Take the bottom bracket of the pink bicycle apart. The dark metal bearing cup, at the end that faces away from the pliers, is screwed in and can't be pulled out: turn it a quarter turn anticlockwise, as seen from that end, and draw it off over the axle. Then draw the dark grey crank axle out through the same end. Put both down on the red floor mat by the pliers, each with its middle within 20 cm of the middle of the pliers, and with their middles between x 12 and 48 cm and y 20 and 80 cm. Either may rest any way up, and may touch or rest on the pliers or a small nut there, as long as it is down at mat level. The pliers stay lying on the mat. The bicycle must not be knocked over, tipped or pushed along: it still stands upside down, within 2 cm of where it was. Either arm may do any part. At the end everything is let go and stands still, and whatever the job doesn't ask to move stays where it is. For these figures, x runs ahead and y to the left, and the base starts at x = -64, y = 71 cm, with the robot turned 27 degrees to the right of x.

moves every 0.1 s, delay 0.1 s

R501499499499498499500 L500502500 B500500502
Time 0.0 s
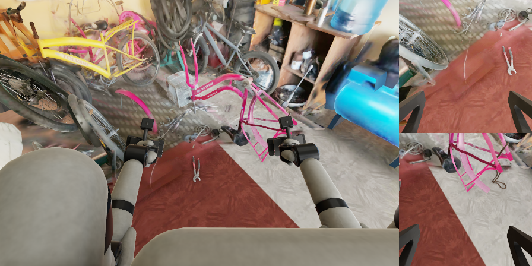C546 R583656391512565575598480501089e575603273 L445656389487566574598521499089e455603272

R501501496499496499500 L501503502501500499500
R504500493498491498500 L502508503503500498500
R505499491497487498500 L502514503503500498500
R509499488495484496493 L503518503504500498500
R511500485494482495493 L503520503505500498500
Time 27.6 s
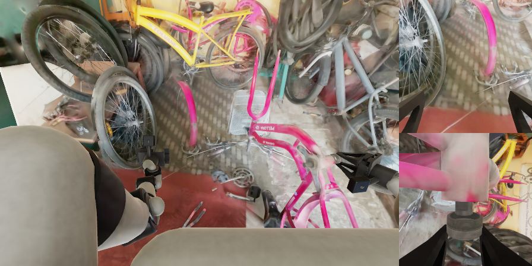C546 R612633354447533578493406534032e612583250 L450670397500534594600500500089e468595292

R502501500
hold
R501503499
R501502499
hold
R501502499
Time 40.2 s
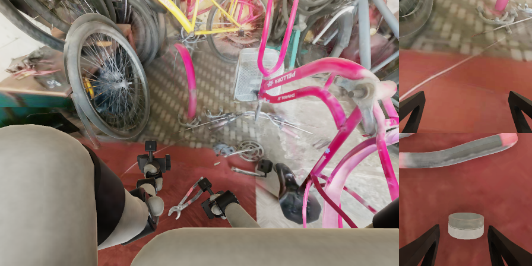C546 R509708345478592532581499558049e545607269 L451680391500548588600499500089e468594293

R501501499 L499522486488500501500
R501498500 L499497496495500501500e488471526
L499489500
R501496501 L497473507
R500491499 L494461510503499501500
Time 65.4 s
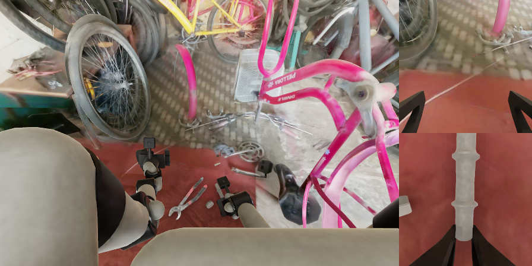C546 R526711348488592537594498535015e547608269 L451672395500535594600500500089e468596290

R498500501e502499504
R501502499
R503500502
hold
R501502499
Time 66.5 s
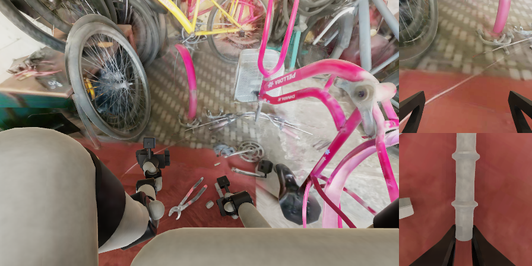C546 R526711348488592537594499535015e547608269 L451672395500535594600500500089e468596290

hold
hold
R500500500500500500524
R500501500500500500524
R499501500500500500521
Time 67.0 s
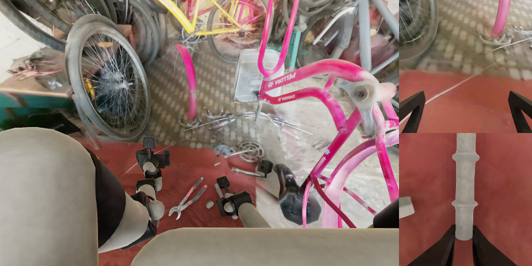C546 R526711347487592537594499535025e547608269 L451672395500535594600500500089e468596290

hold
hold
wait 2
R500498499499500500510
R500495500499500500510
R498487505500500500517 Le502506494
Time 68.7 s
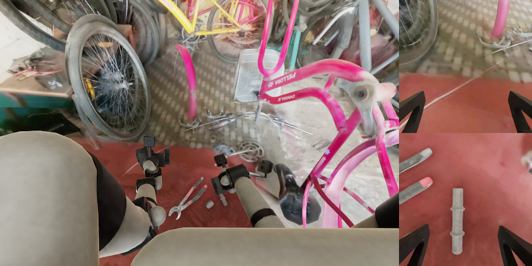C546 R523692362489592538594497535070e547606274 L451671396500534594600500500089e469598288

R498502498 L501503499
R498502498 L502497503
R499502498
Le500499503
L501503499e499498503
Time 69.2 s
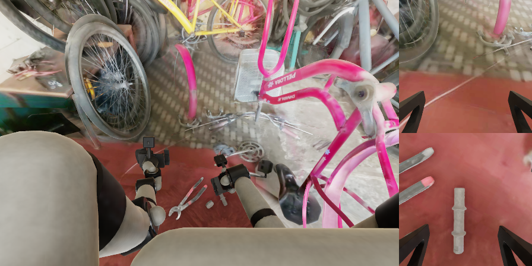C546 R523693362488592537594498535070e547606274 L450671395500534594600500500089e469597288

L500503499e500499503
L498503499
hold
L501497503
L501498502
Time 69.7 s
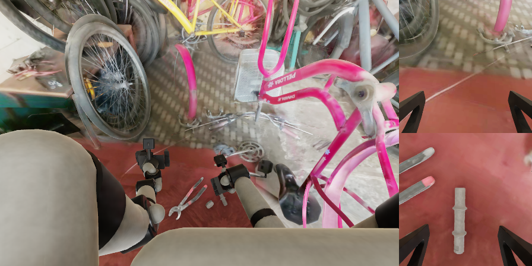C546 R523693362488592537594498535070e547606274 L450672395500535594600500500089e468597289

hold
L503507496
L502505497
L501504498
L501503498e499500502
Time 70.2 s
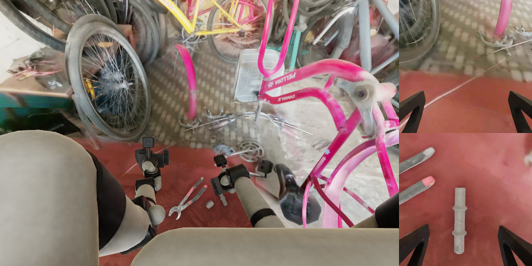C546 R523693361488592537594498535070e547606274 L450672395500534594600500500089e469597289

L500499502
L499498502
L498495504e501501500
L498497502e501503498
L500499501e501503497
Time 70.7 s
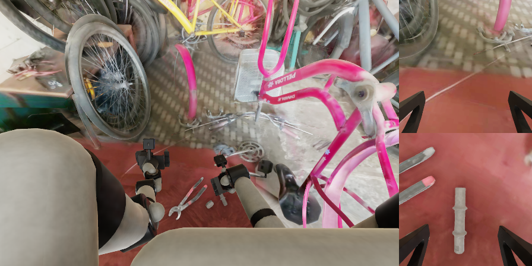C546 R523693361488592537594498535070e547606274 L450672395500535594600501500089e468597289

L501502499
L499506496
L500505497
hold
hold
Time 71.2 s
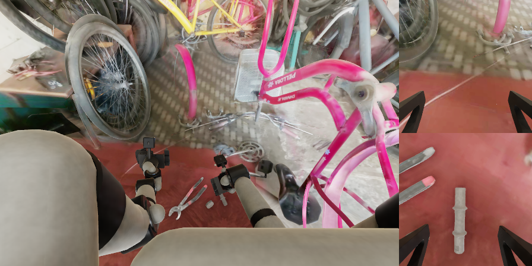C546 R523693361488592537594498535070e547606274 L450672395500535594600501499089e469597289

L498499501
L499499501
hold
hold
hold
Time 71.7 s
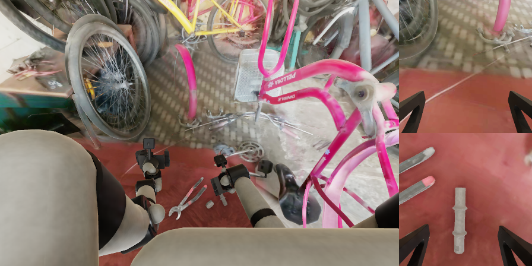C546 R523693361488592537594498535070e547606274 L450673394500535594600500500089e469597289

hold
hold
hold
hold
hold
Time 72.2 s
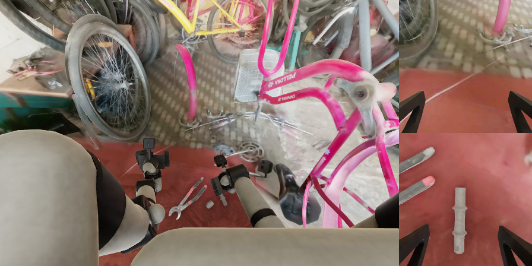C546 R523693361488592537594498535070e547606274 L450673394500535594600500500089e469597289

hold
hold
hold
hold
hold
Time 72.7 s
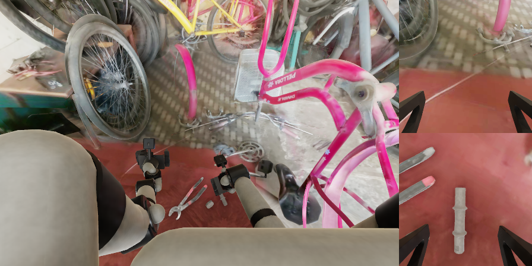C546 R523693361488592537594498535070e547606274 L450673394500535594600500500089e469597289

done
